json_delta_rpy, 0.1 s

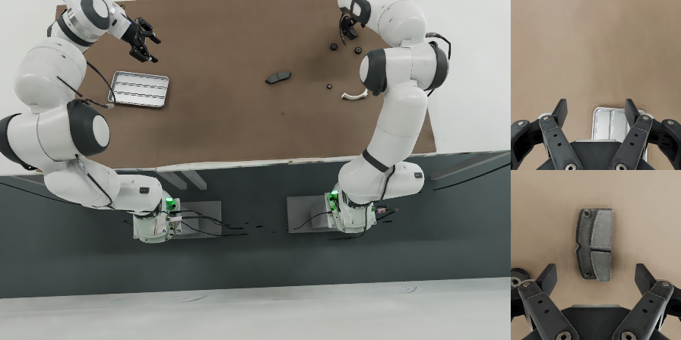R 701 -475 28, -1 -1 -100, 38 -93 1, 88. L 523 319 196, -5 -48 -88, -100 10 0, 76. Camera -177 -17 1162, 24 0 -97, -5 -100 -1

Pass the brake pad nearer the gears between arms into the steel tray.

{"right": {"position": {"x": 0.1, "y": -0.4, "z": 0.3}}, "left": {"grip": 0.87}}
